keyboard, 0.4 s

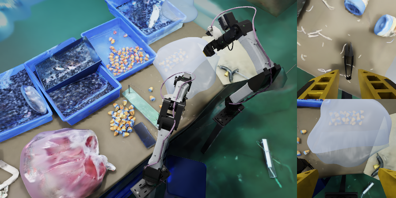R 351 870 868, -30 88 36, 76 -1 65, 94. L 183 1147 659, 0 100 -1, 4 1 100, 29. Camera 1188, 0 85 53, 100 0 0

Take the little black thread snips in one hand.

L> f13 x1
